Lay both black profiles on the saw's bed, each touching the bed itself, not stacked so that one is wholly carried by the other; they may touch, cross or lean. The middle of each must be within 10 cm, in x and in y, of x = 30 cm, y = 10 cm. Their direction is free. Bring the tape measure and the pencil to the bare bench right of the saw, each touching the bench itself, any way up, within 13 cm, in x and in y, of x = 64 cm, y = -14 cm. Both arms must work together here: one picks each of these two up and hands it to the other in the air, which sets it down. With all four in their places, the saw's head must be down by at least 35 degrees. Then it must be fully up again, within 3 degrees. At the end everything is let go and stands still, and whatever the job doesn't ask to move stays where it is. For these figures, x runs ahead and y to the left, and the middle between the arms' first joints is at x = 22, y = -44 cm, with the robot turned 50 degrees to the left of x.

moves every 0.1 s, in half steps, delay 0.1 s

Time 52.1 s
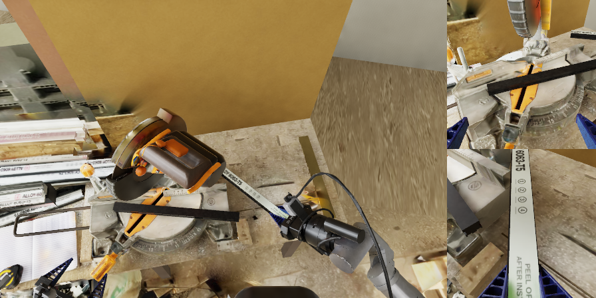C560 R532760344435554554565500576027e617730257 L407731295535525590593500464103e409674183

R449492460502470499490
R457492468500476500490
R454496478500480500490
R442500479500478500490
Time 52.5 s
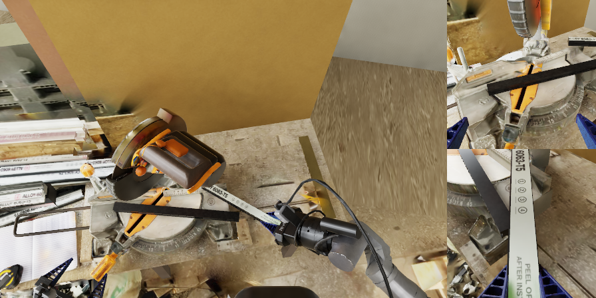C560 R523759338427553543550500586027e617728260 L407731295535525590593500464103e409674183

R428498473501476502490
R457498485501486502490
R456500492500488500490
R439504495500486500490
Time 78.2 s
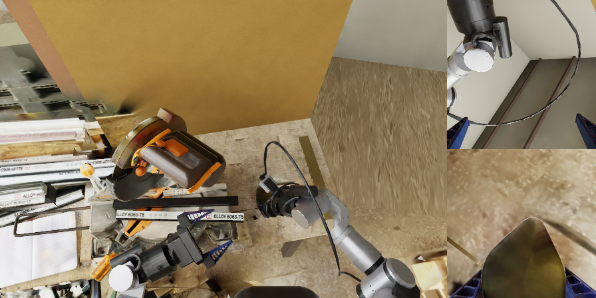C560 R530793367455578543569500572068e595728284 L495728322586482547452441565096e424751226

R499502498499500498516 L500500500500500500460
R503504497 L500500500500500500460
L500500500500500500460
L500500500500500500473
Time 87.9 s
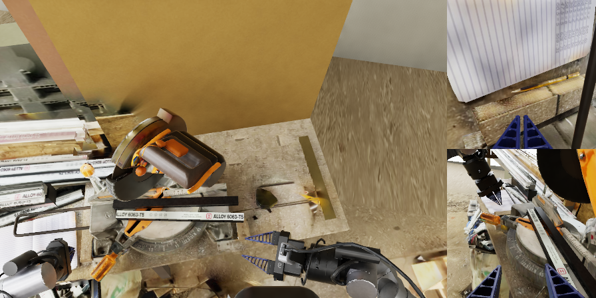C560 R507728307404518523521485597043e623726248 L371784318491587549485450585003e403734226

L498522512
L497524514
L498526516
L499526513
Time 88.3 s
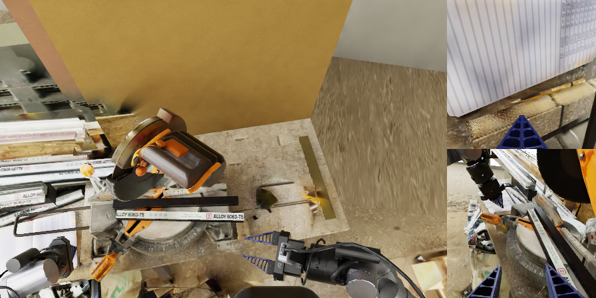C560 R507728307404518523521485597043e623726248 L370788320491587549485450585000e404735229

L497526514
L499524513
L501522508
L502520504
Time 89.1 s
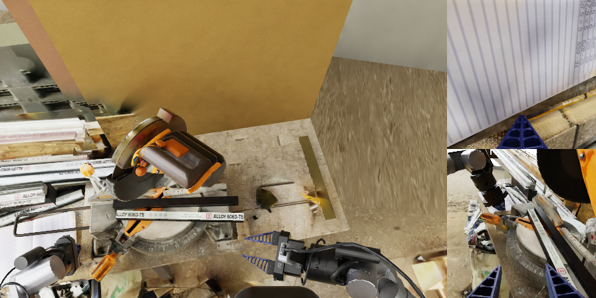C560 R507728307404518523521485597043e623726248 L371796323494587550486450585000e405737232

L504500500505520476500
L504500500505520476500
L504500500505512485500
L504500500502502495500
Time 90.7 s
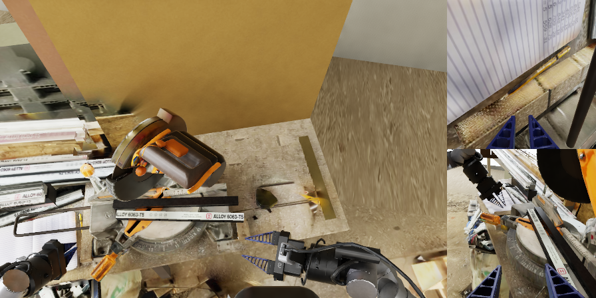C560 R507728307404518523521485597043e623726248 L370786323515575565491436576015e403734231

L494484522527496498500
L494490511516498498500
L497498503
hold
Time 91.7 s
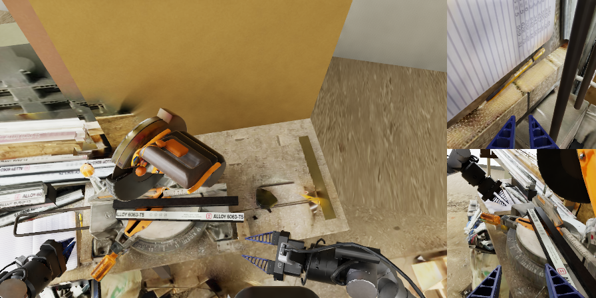C560 R507728307404518523521485597043e623726248 L369784326514564575489425566010e405737231

L506522519500500500495
L506524519
L506520515
L506518515
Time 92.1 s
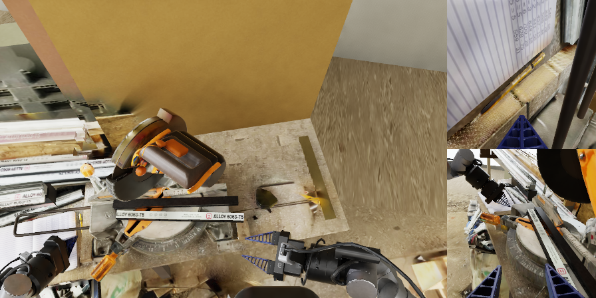C560 R507728307404518523521485597043e623726248 L370787330514564576489425565000e406738235

L505522517
L506524519
L506524519
L503518514
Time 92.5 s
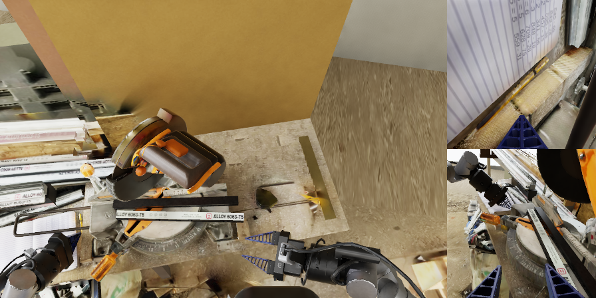C560 R507728307404518523521485597043e623726248 L370791334514564576490425565000e406738238

L503518514
L502518516
L504516509
L502512499
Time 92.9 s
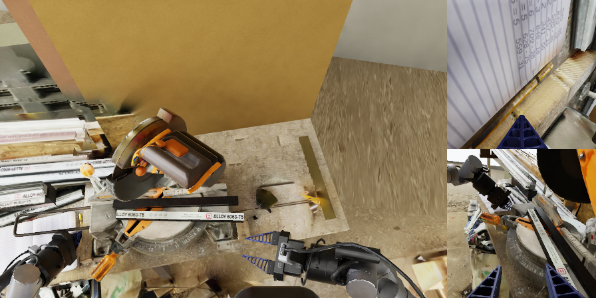C560 R507728307404518523521485597043e623726248 L371794337514564576489425565000e407738242

L501508491
L501508487
L502506480
L505504474
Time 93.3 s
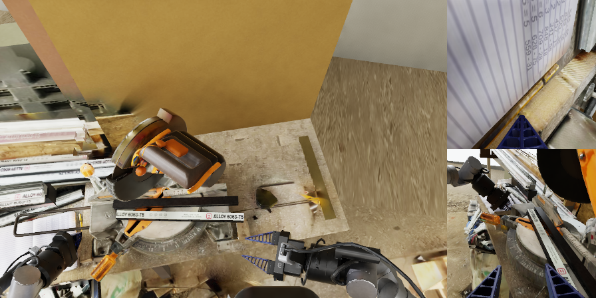C560 R507728307404518523521485597043e623726248 L371795336514564576490425565000e407738241

L503494475
L502482478
L500480485
L497480488499512509515
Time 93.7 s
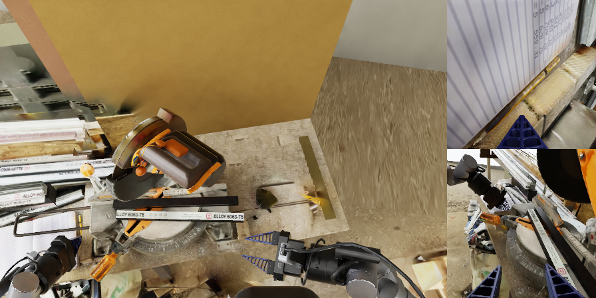C560 R507728307404518523521485597043e623726248 L371793332514564575489425565000e407739237

L495476489499524520515
L493484494499516513512
L498488494499516513500
L497482493499524520500
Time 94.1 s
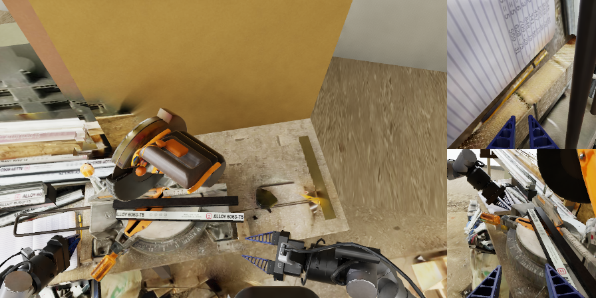C560 R507728307404518523521485597043e623726248 L371789330516566574505425566015e405737236

L496482495499518513500
L498494496499518513500
L500502494499526520500
L496498495501528523500
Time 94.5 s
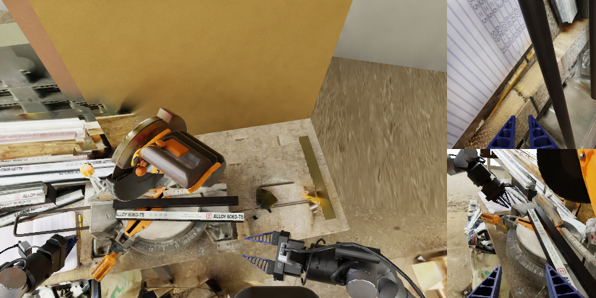C560 R507728307404518523521485597043e623726248 L370786329519568571525427563015e402734237

L496498495501528523500
L498498494499528524500
L498498494498528522500
L498498494499530524500
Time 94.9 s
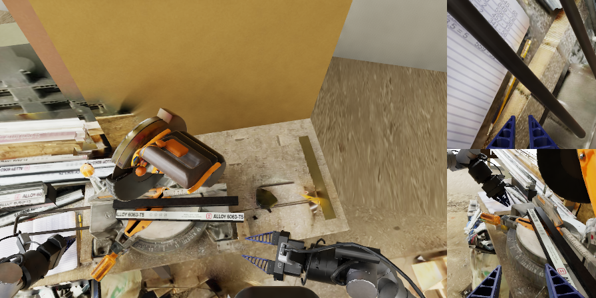C560 R507728307404518523521485597043e623726248 L369785328522571567550433555015e400730239

L496498495499528524500
L498500494499528524500
L498500494499530524500
L495498493499530524500
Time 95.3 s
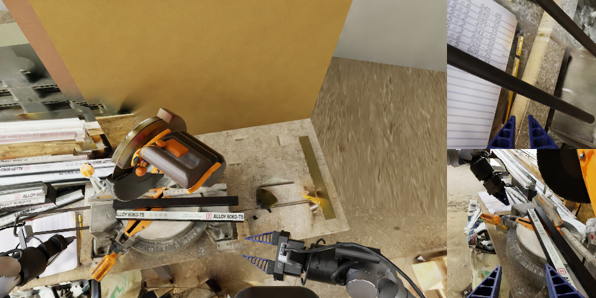C560 R507728307404518523521485597043e623726248 L368785327522574563571443542015e398727241

L495498493499528524500
L497500493498528522500
L498498494499530524500
L496498495501530523500
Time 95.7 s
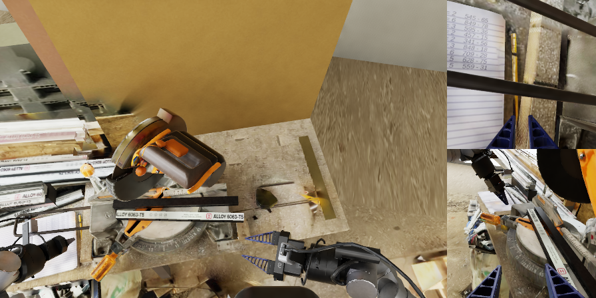C560 R507728307404518523521485597043e623726248 L368784326522578558587457524015e397725242

L496498495501530523500
L495498493499528524500
L496496495499528524500
L498500494499516513500
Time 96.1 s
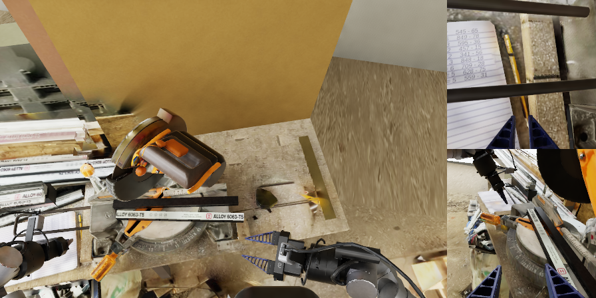C560 R507728307404518523521485597043e623726248 L367783326520581555596473504015e396724242

L500502496498504505500
L500504496
hold
L498504496
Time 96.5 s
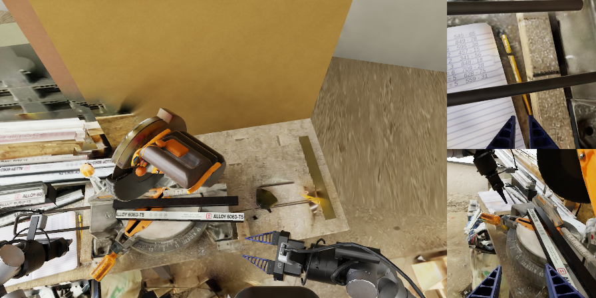C560 R507728307404518523521485597043e623726248 L367783326519582553597477500015e396723242

L498504496
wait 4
L501508508504504500495
L502518516510506503495
L506522521511506500500
L508520520511506500500
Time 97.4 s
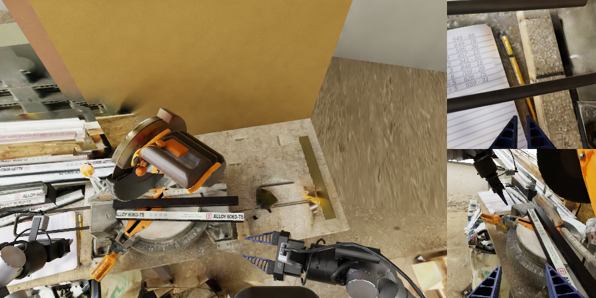C560 R507728307404518523521485597043e623726248 L366786327519581555598479496011e397724242

L505514517509504501500
L506514515509504501500
L504512516509504501500
L504512516508504499500
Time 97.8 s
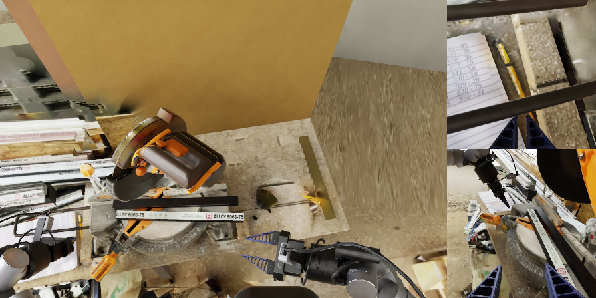C560 R507728307404518523521485597043e623726248 L367790330521578560598481491011e398727244

L502508516509502501500
L503508514507502501500
L505508511506504500500
L503508512506502500500
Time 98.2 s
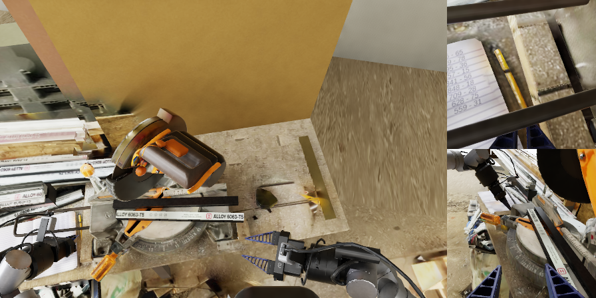C560 R507728307404518523521485597043e623726248 L368792332521575563598482488011e399728245

L503508512
L503502507
L503500507
L503502507
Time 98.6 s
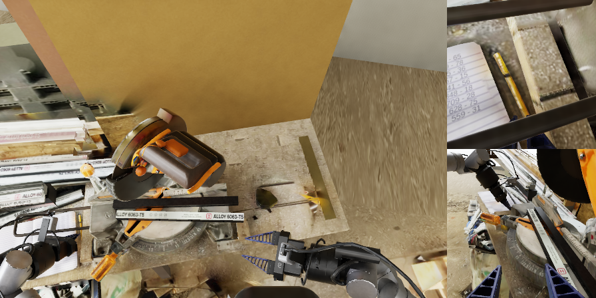C560 R507728307404518523521485597043e623726248 L368794333522574564598482487011e400728247

L504504509
L504504509
L505504507
L500502504
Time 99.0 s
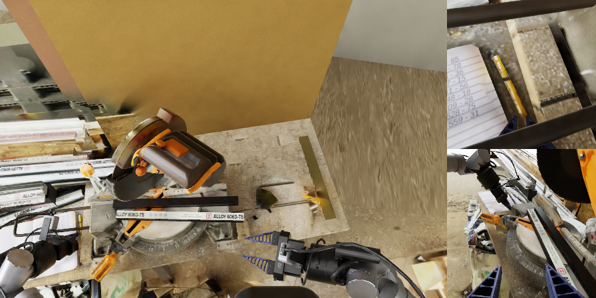C560 R507728307404518523521485597043e623726248 L368795335522573564598482487011e400728248

L496500502
L494498502
L492498501
L492500501e492484506
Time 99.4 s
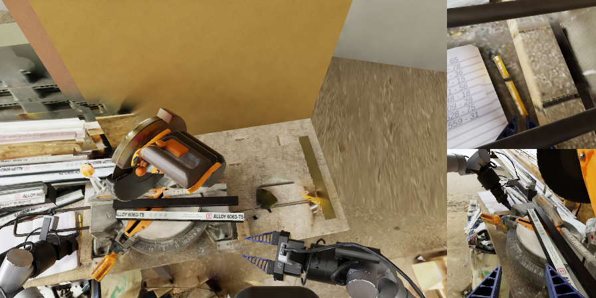C560 R507728307404518523521485597043e623726248 L368795335522573564598482487010e400728249

L493500499
L491504495
L492502497
L495502498
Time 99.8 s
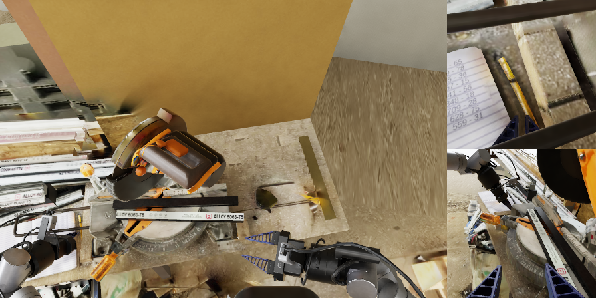C560 R507728307404518523521485597043e623726248 L366795335522573565598482487009e399726250

L497502497
hold
hold
hold
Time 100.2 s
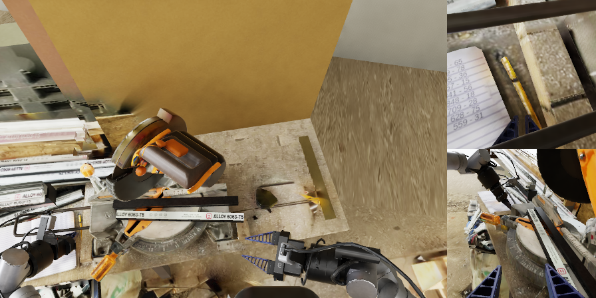C560 R507728307404518523521485597043e623726248 L366795335522573565598482487009e399725251

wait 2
L504502498
L506502500
L509500501
L509500501
L510498503
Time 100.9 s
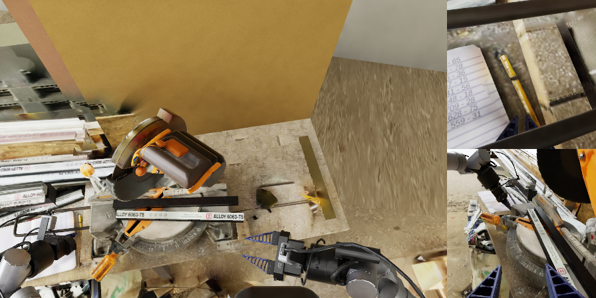C560 R507728307404518523521485597043e623726248 L366795335522574564598483487009e399726250

L510498504
L511496506
L510494504
L509494505
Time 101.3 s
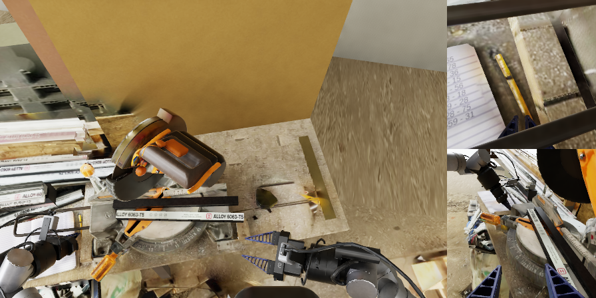C560 R507728307404518523521485597043e623726248 L368795334522574564598482487009e399727248

L504496505
L504496505
L504496505
L502496506
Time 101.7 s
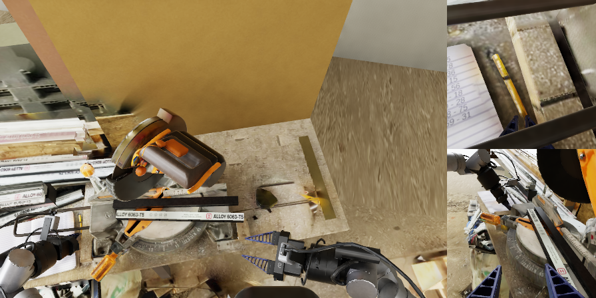C560 R507728307404518523521485597043e623726248 L368795334522574564598483487009e400727247

L502496504
L502496504
L501496502
hold
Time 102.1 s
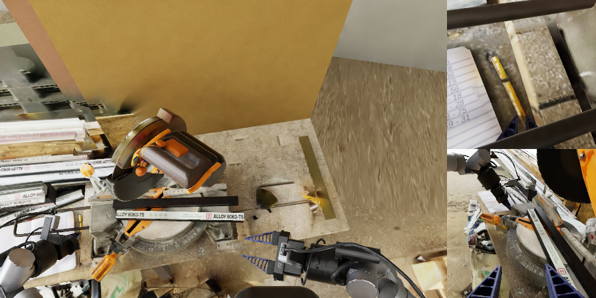C560 R507728307404518523521485597043e623726248 L369795335522574564598483487009e400727247

hold
L499502498
L501506497
L500508496
L500506496
L502504495
L502504495
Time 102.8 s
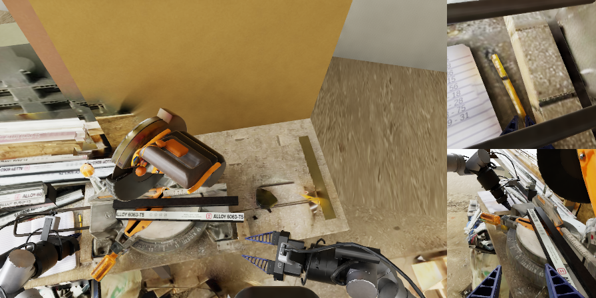C560 R507728307404518523521485597043e623726248 L369796334522573564598483487009e400728247

L502504495
L502504495
L503504497
L502504499
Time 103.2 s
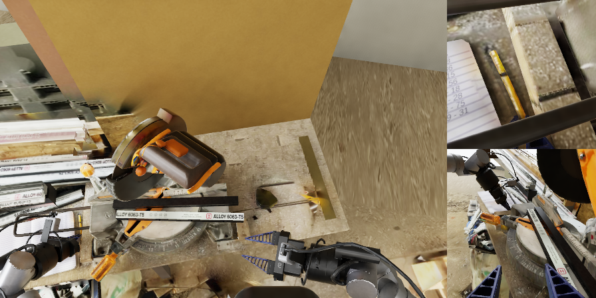C560 R507728307404518523521485597043e623726248 L369796333522573564598483487009e400728246

hold
hold
hold
hold
L502502499500502500495
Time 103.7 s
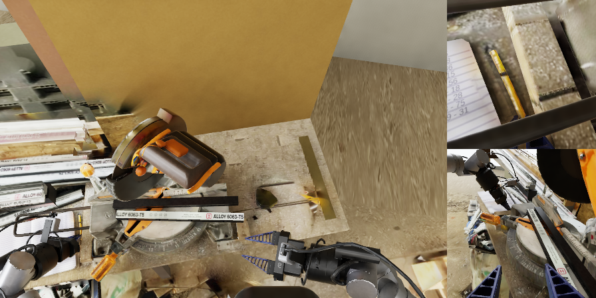C560 R507728307404518523521485597043e623726248 L369796333522573565598483487009e400728246

L502502499500502500495
L501500497500500500495
L501500497500500500495
L500500500500502500495
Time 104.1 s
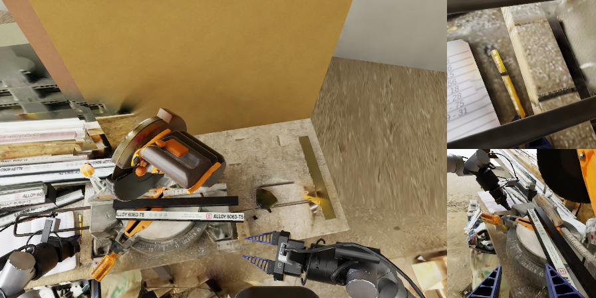C560 R507728307404518523521485597043e623726248 L369796333522573565598483487008e400728246

L498492490500502500507
L495486483
L493480477
L494478479
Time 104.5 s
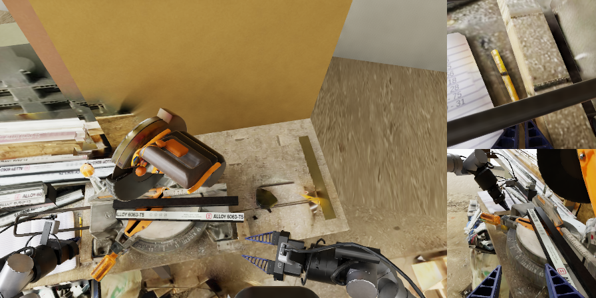C560 R507728307404518523521485597043e623726248 L369795331523573564597482486008e399728244

L496480476
L500484474
L500486474
L499486477
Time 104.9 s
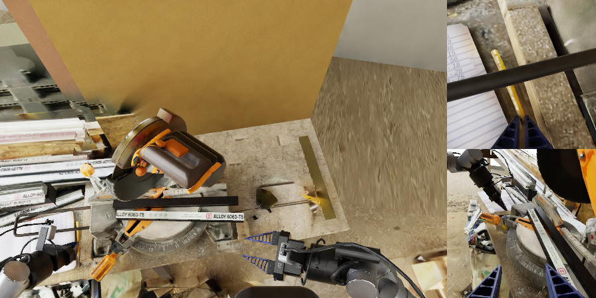C560 R507728307404518523521485597043e623726248 L369792326523573564597482486008e399729237

L499486481
L499488483
L500488485
L499488487
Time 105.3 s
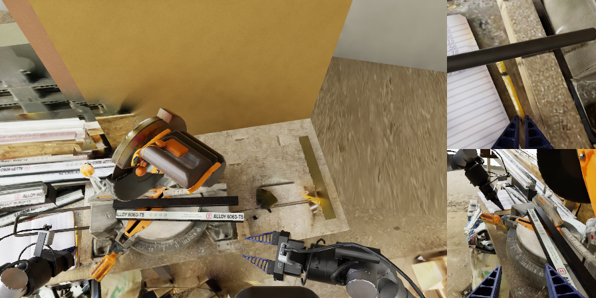C560 R507728307404518523521485597043e623726248 L370791321523573564597482486008e399729232

L499490487
L499490487
L498490490
L499490492
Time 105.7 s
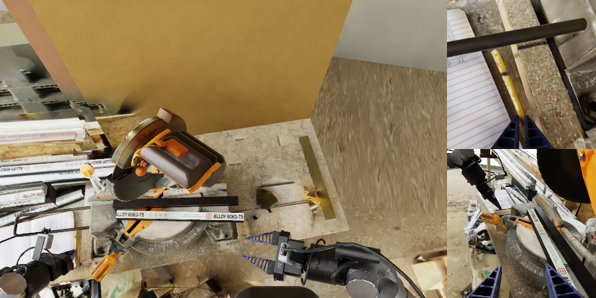C560 R507728307404518523521485597043e623726248 L370790318523573564597482486008e399729229

L499492492
L499492492
L498492494
L498492496
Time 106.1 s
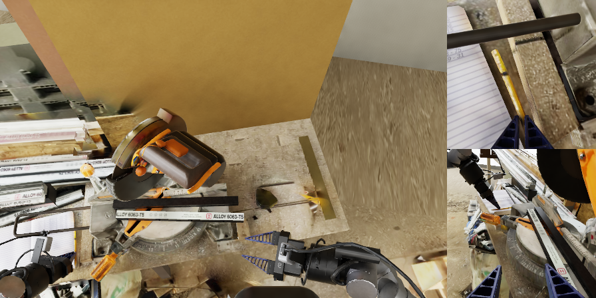C560 R507728307404518523521485597042e623726248 L370789317523573564597482486008e399729227

L498492496
L498492494
L498494494
L498494494
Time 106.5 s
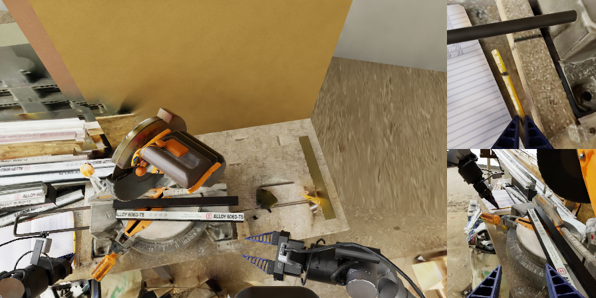C560 R507728307404518523521485597042e623726248 L370788315523573564597482486008e399729225

L500492496
L498492496
L498492494
L498492494
